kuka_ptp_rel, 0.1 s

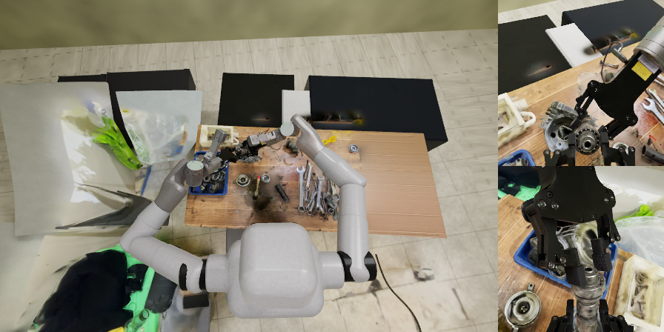R joints 72 16 -82 -53 35 -6 60, 499 74 212, -9 81 -58, 93 27 23, 30. L joints -38 59 42 -114 -87 45 11, 476 107 262, 56 -59 -58, -60 -77 20, 29. Camera 75 59 1220, 32 -1 -95, -6 -100 -1

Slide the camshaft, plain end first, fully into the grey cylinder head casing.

R: GRIP(0.0)
L: GRIP(24.8)
